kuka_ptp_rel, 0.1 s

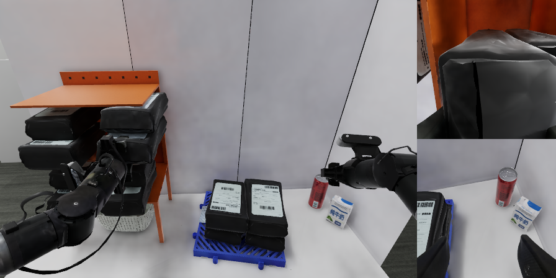R joints -11 69 -70 -1 43 0, 357 -381 340, 77 -16 -62, -20 -98 1, 55. L joints -32 70 -56 -73 -35 -19, 382 179 416, 100 -5 0, 0 1 100, 57. Camera -90 -22 683, 89 -2 -45, -3 -100 -1

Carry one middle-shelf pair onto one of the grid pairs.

R: GRIP(54.9)
L: PTP_REL {A1 -2.87, A2 1.75, A3 -1.71, A4 -1.35, A5 -2.51, A6 1.05}
L: GRIP(16.8)
